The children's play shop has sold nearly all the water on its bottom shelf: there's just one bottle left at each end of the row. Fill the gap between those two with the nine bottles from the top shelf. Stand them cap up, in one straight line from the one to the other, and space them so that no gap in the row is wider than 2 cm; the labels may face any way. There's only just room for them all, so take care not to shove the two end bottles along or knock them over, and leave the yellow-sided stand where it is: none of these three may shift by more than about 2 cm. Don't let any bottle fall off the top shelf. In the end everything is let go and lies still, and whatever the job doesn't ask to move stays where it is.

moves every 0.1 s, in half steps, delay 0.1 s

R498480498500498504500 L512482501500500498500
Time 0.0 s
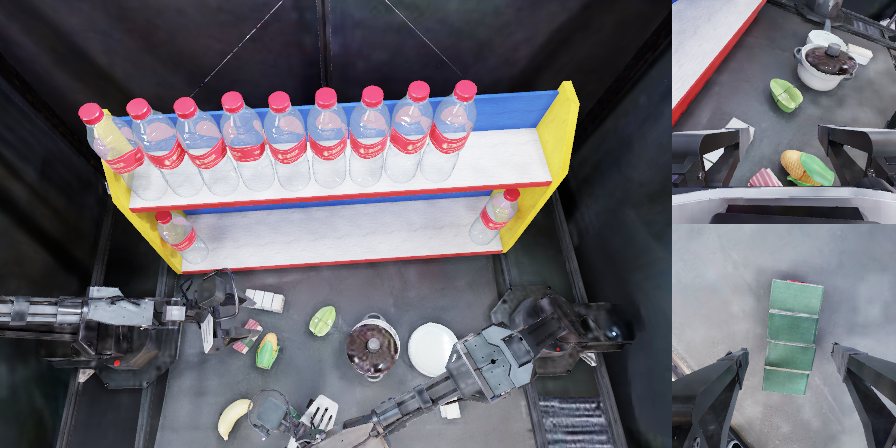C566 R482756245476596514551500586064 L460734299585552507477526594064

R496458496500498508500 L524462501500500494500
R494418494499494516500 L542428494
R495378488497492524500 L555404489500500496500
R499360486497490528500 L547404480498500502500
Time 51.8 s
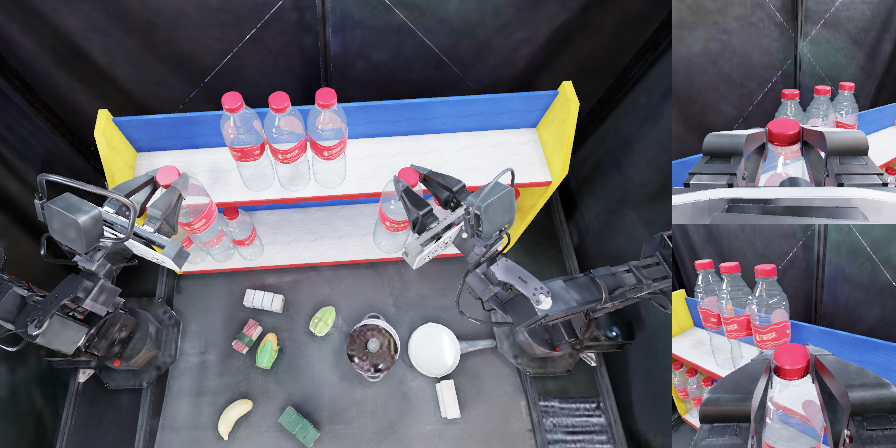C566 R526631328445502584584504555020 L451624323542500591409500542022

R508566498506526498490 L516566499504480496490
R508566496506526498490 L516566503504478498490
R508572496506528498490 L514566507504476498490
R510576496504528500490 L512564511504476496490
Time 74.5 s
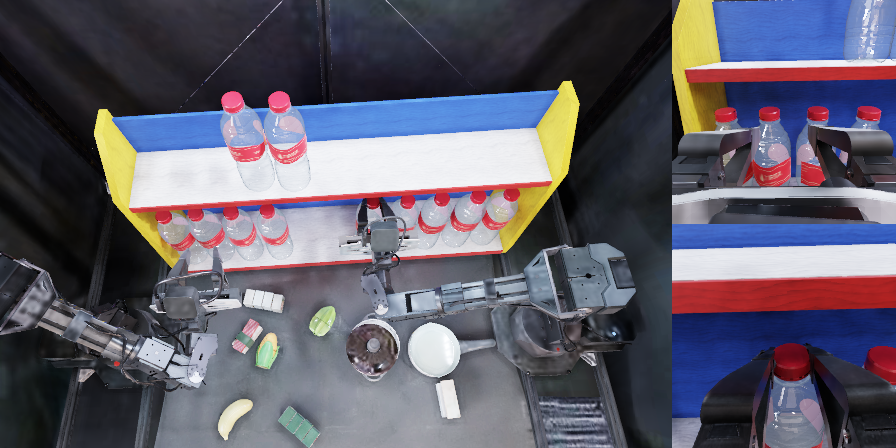C566 R520693352495502600600501505019 L438690323495500600400499495045

R504498498504500500527
R506496496504500500522
R506498494502500500505
R510496468
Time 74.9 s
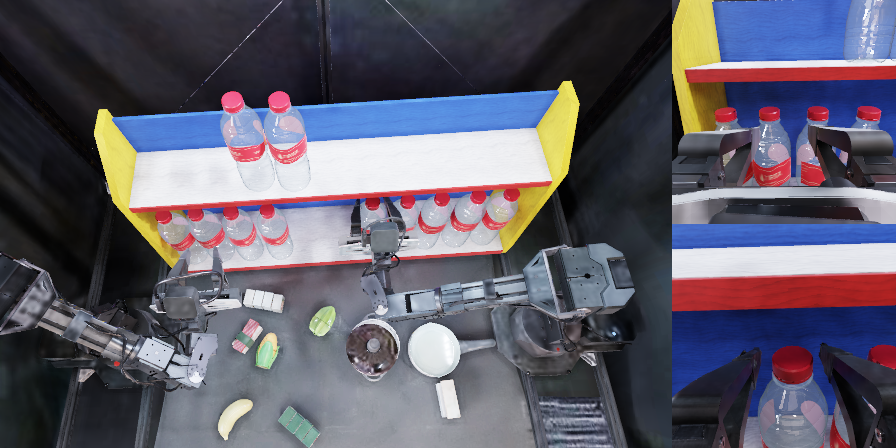C566 R520693352494501600600502506044 L438690323495500600400499495045

R511496444
R510486420
R506476412502496500500
R507476436
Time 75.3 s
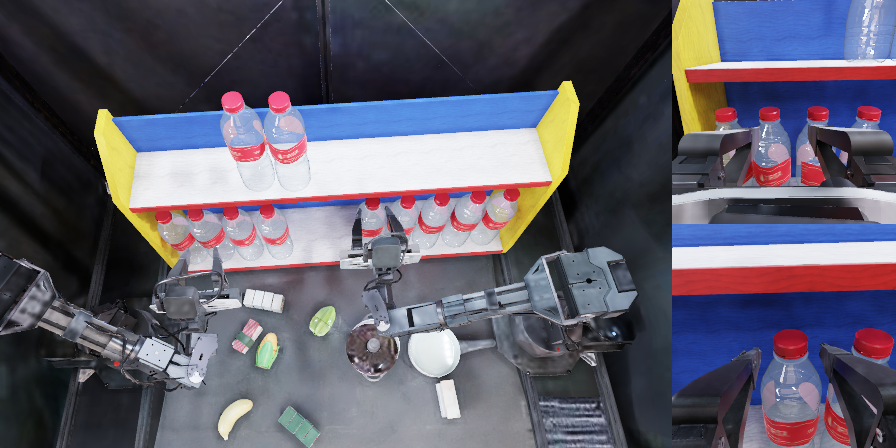C566 R520693343494501600600501506045 L438690323495500600400499495045

R498446460504490502500
R491416472506482502500
R485394485508474504506
R478390493510468506506
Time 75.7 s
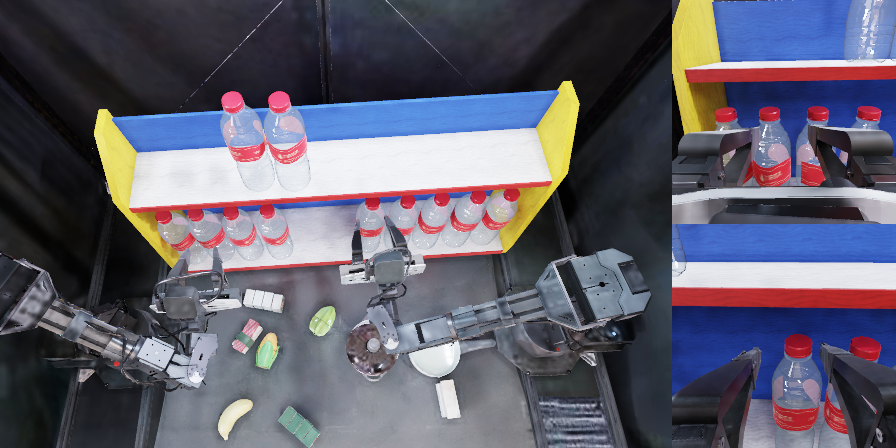C566 R519685336486500599599500514046 L438690323495500600400499495045

R478392501510464506505
R478396505512464505500
R481398511512462505500
R481400511512462505500
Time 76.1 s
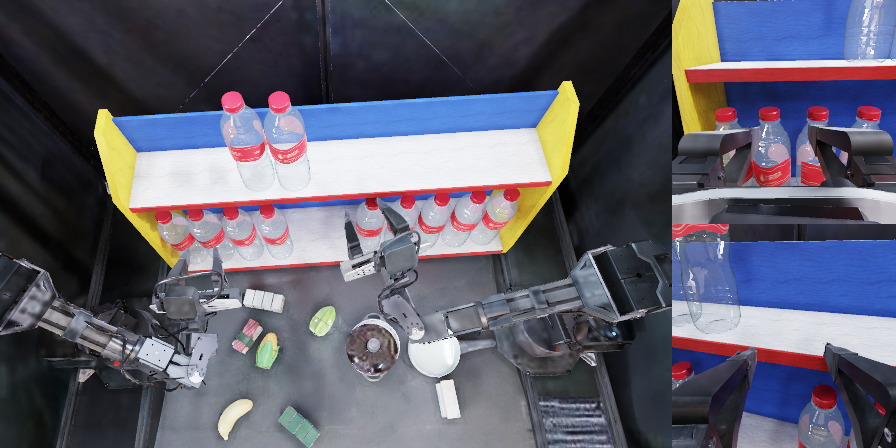C566 R513668336465495593593501536051 L438690323495500600400499495045

R484404509512462505500
R484408509512462505500
R482410509510464506500
R482410509510466506500
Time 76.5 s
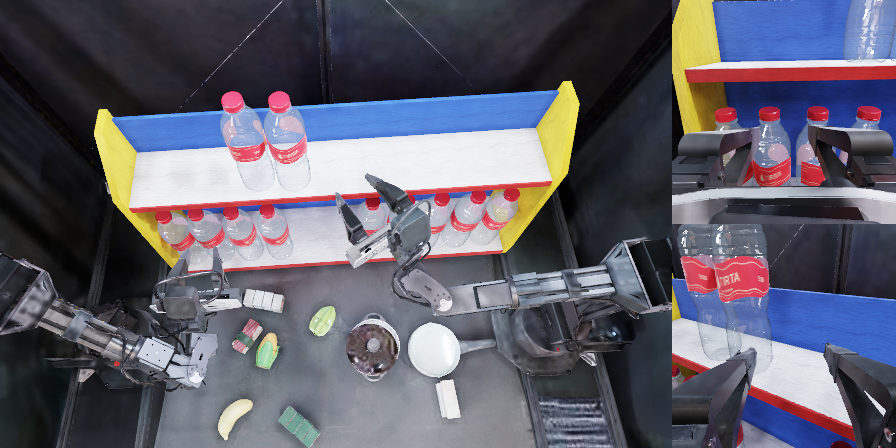C566 R508653337443490582582501557052 L438690323495500600400499495045

R482412509508470506500
R480414509508470506500
R475414513508470506500
R473414519508472506500
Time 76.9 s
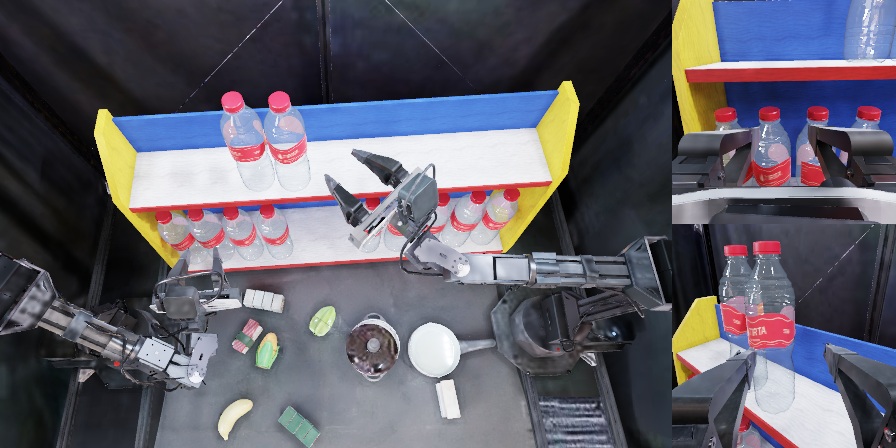C566 R503640339428485568569501572052 L438690323495500600400499495045

R465414524506474506500
R453416526506476504500
R453436528504484502500
R459452526500490502500
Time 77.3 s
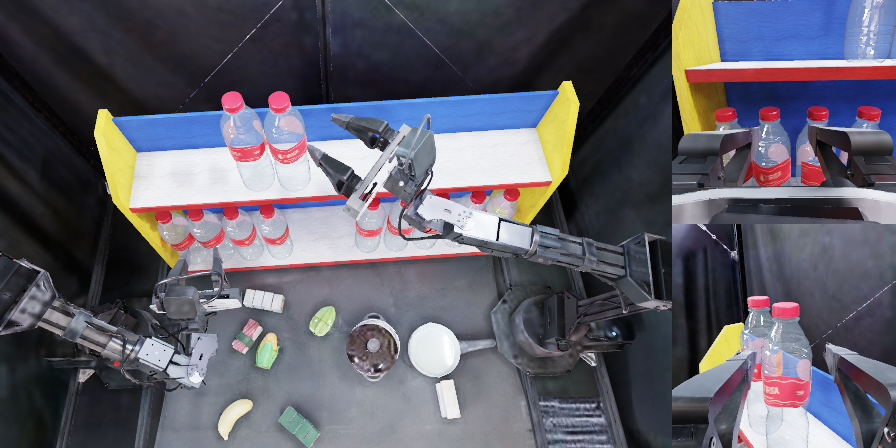C566 R496625343419481555557500582052 L438690323495500600400499495045

R473476515
R488490507
R496498502
hold
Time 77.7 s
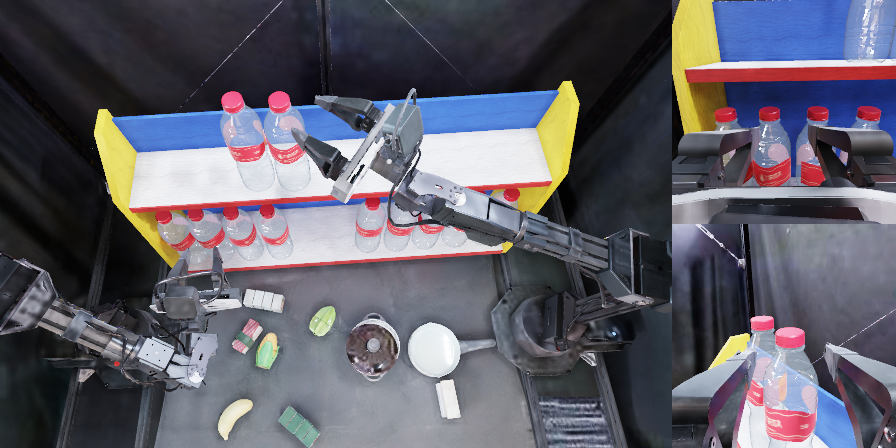C566 R492620346417480553554500584052 L438690323495500600400499495045

hold
hold
hold
hold
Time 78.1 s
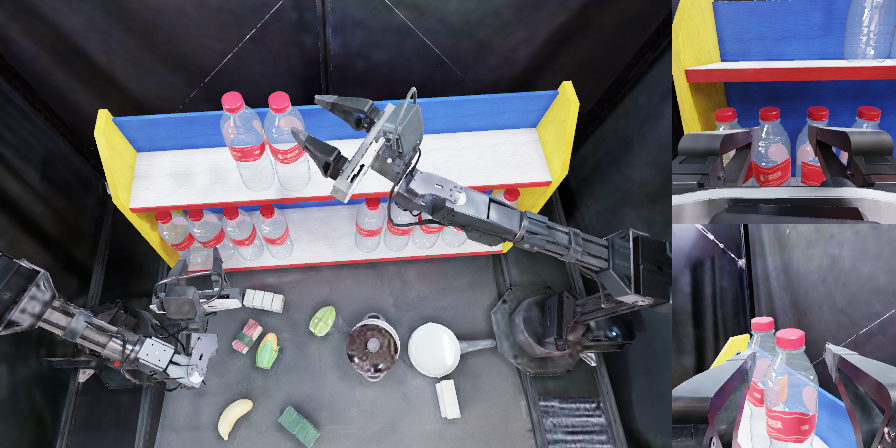C566 R492620346417480553554501584052 L438690323495500600400499495045

hold
R490500508
R479500517
R471502521
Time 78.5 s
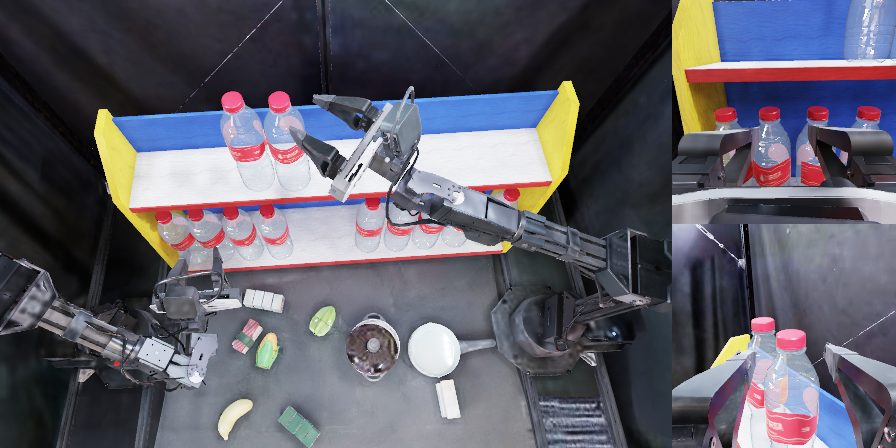C566 R490620346417480553554501584052 L438690323495500600400499495045

R471500525
R473500521
R477498519
R481498517
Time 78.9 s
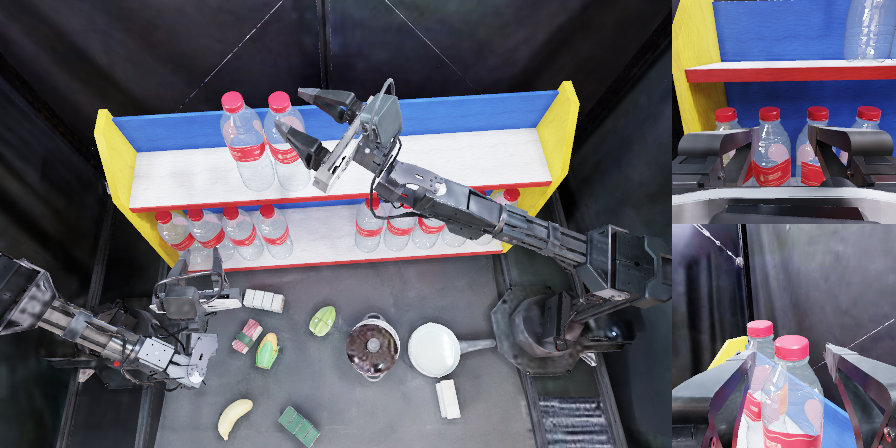C566 R485621350417481553554501584052 L438690323495500600400499495045

R481498515
R485498513
R487498513
R492496510
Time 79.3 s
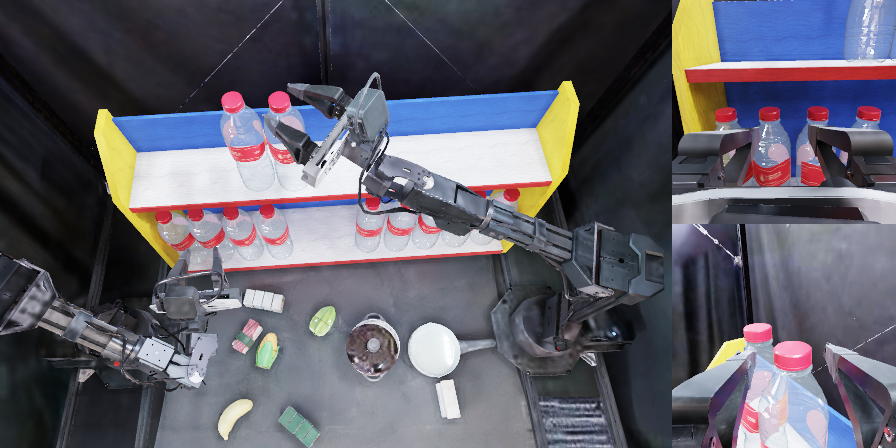C566 R481621352417481553554501584052 L438690323495500600400499495045

R492494510
R498494506500502502460
R502494504500502502460
R504496502500500502462
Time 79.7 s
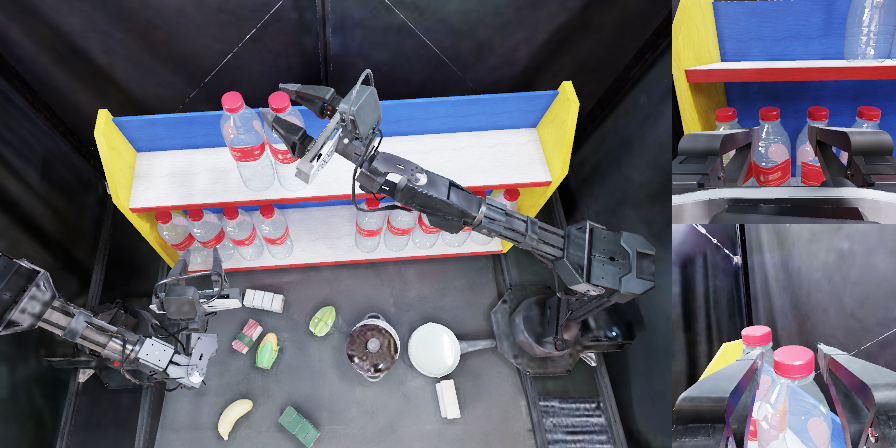C566 R480621353418481553554500584031 L438690323495500600400499495045

R504496498500500502479
R504496498500500502481
R504496498500500502482
R504494498500500502482
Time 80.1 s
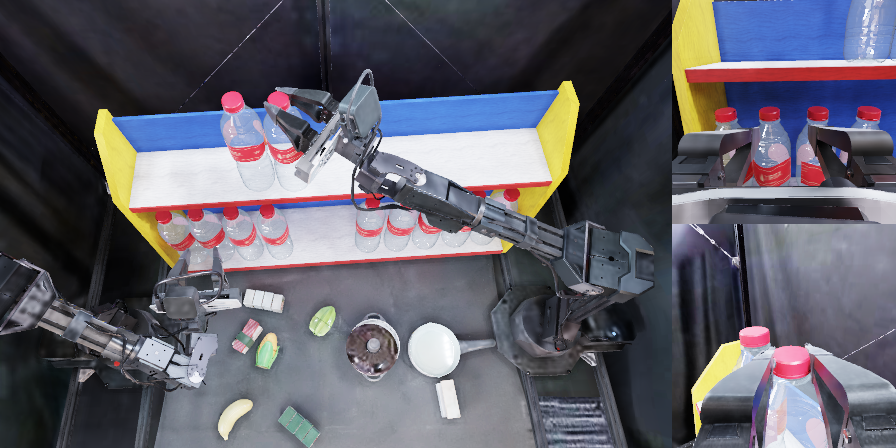C566 R480621353418480554555501584019 L438690323495500600400499495045

R504496498498500500483
R504492498500498502490
R508484498
R512468495
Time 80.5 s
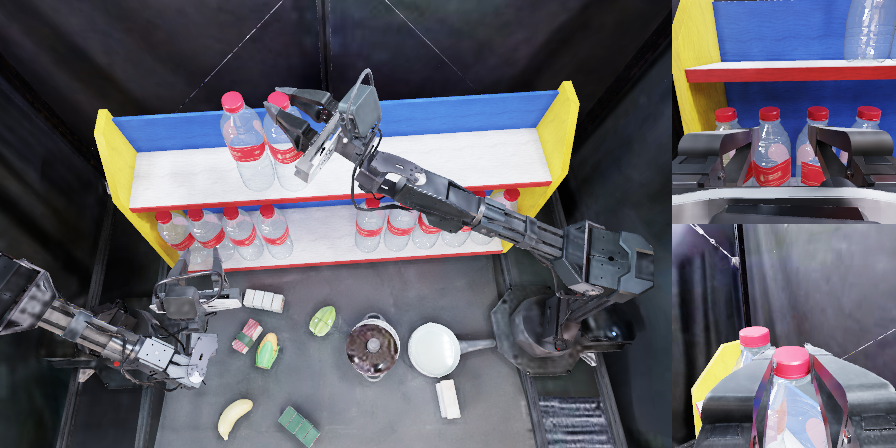C566 R479621353418480554555501584019 L438690323495500600400499495045

R518452493502498506490
R523434487502498510490
R529418485503498512490
R527432487504498510490
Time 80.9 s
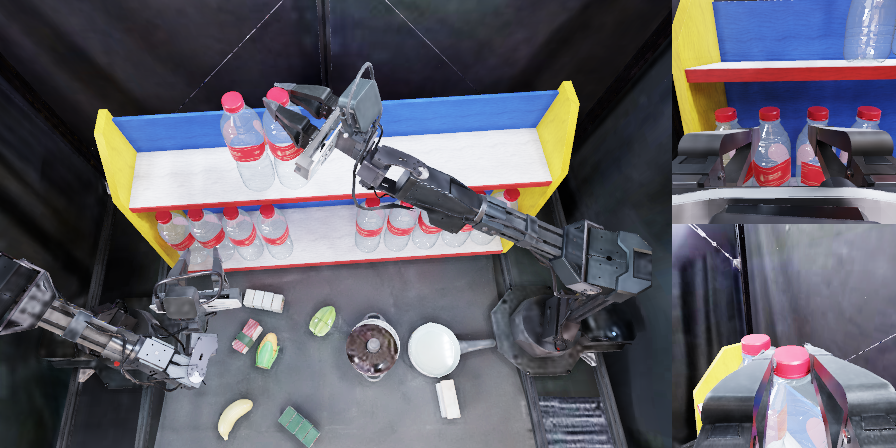C566 R480617353418480553554500584018 L438690323495500600400499495045

R522452491502498510490
R516468493502498508490
R516468491502498508490
R516470491502498506490
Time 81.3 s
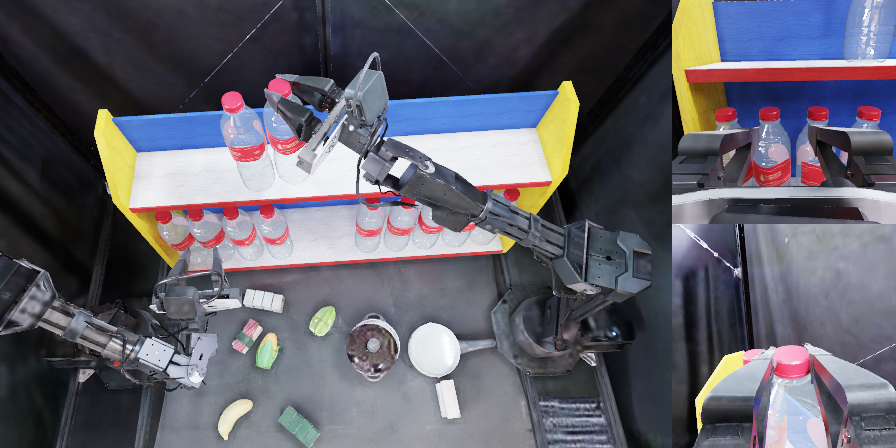C566 R481614353418479553554501584018 L438690323495500600400499495045

R516470491502498506490
R516470493502498506490
R516470493504500506490
R516468493504500506490
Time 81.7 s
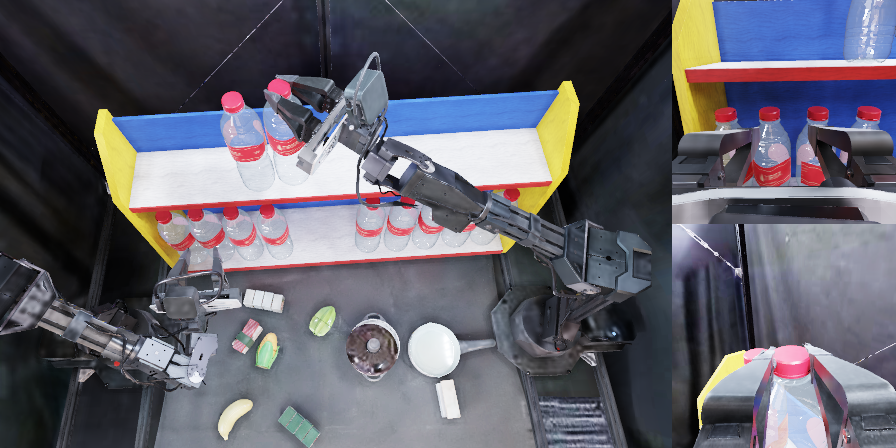C566 R481614353418479553554502584018 L438690323495500600400499495045

R516470493504500506490
R516472493502498506490
R514472493502498506490
R514470491502498506490
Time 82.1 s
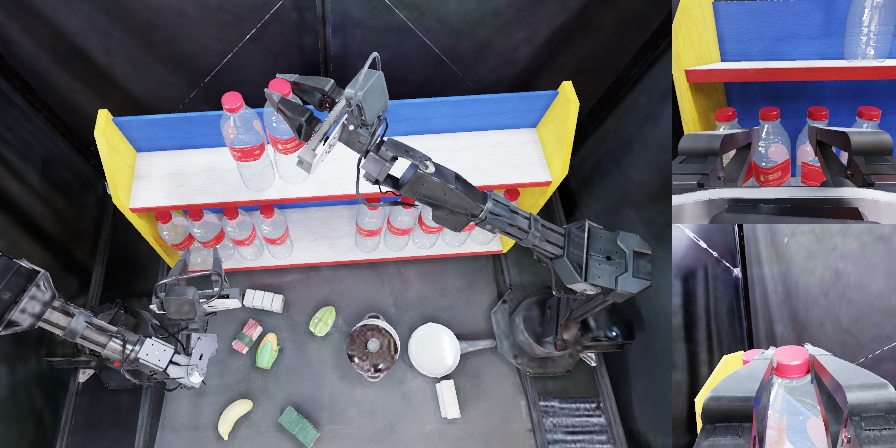C566 R481614353418479553554501584018 L438690323495500600400499495045

R514470491504498506490
R516468491504498506490
R514472493504500506490
R514472493504500506490
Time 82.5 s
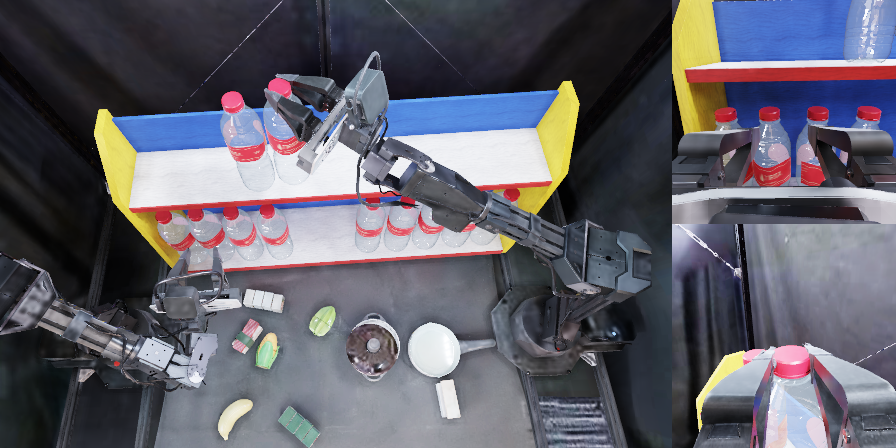C566 R481614353418479553554501584018 L438690323495500600400499495045

R514472491504498506490
R516472493502498506490
R514474491
R514472491502498506490
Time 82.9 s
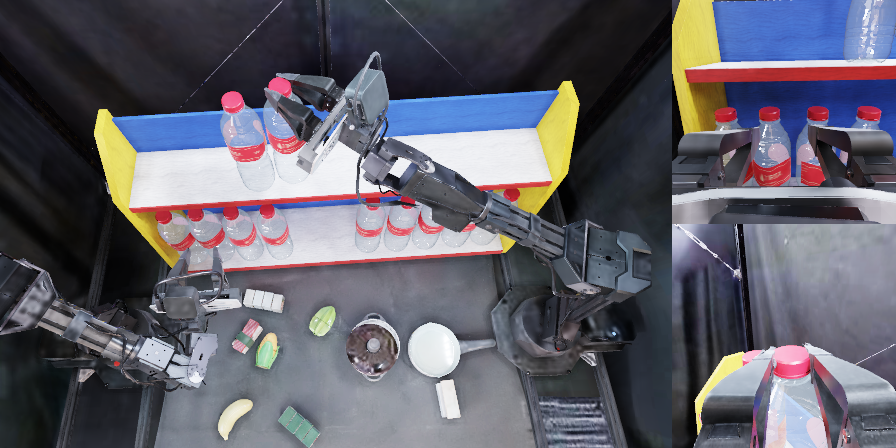C566 R481614353418479553554501584018 L438690323495500600400499495045

R516472491502498506490
R514474491
R524472463
R531472433
R531470433
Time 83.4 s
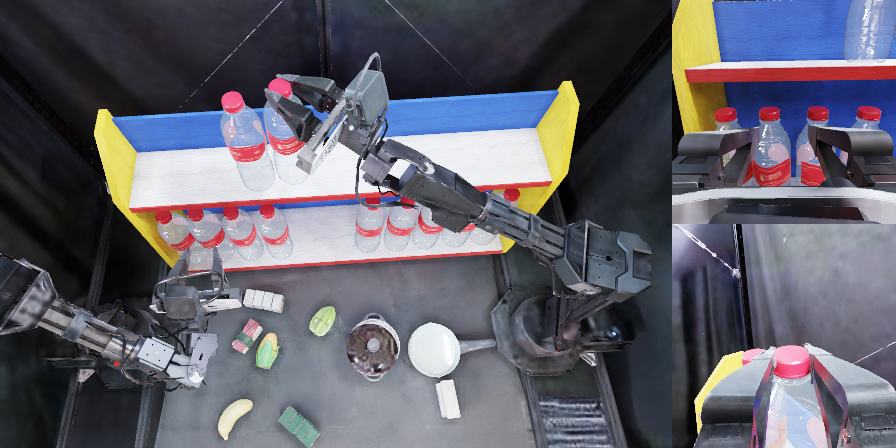C566 R481615352418480554555502583018 L438690323495500600400499495045

R540458418504496506490
R548456416502498506490
R550460428502500506490
R548464426502504508490
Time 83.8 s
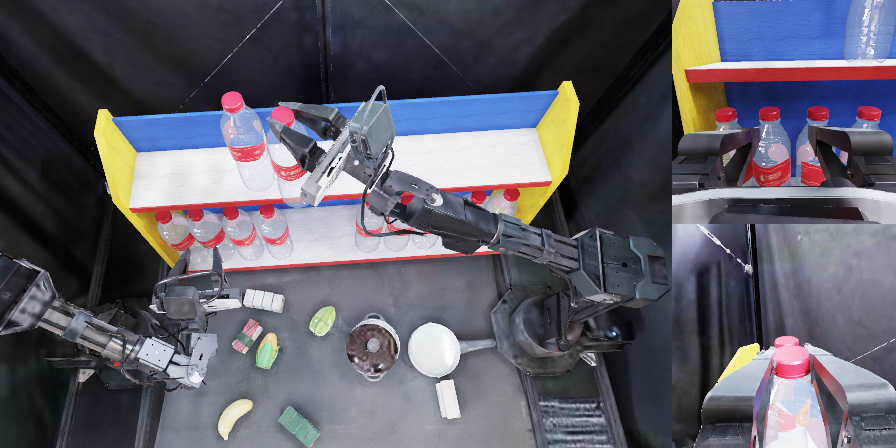C566 R483615340418481554555501584018 L438690323495500600400499495045

R545472430502510508490
R547494434502518508490
R547516438502524508490
R544536458502528506490
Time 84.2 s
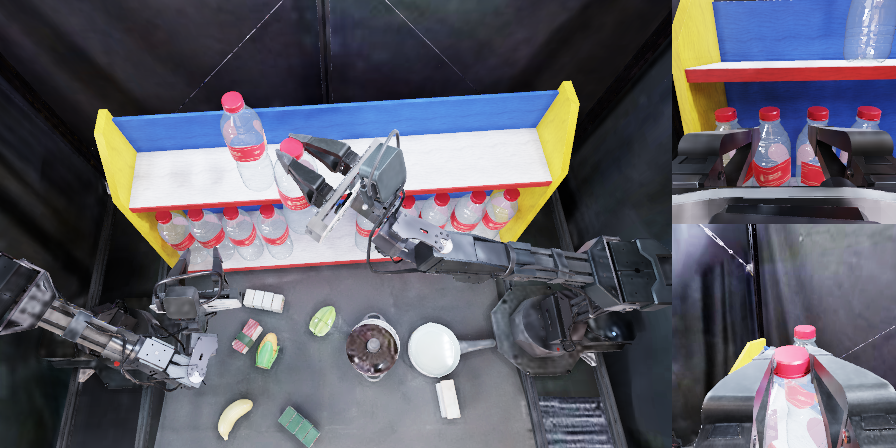C566 R486617329422481560561502579018 L438690323495500600400499495045

R541544478504530506490
R534528494504524506490
R528532501506526506490
R522548501504530506490
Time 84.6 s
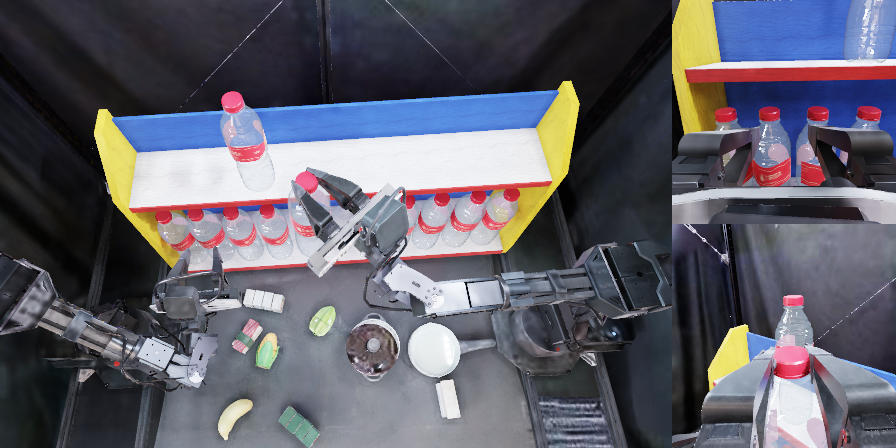C566 R491626324433480571572503569018 L438690323495500600400499495045

R516544495504524504490
R514546491504524502490
R516550495506530504490
R514542497506526504490
